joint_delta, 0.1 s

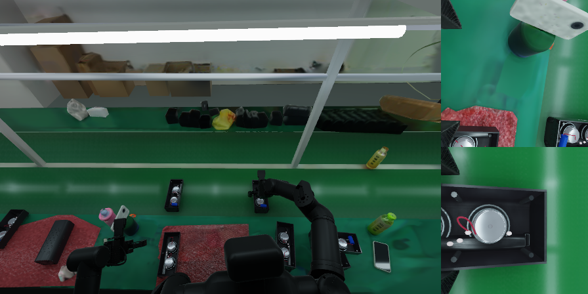R joints 92 -160 -52 -56 -147 24 -30, 608 -183 29, 34 -2 -94, -6 -100 0, 108. L joints 42 54 60 -120 91 83 21, 287 528 175, 42 5 -91, 11 -99 0, 108. Camera -75 70 1246, 69 0 -73, -3 -100 -3

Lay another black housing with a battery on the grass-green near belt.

R450543489422489500462501
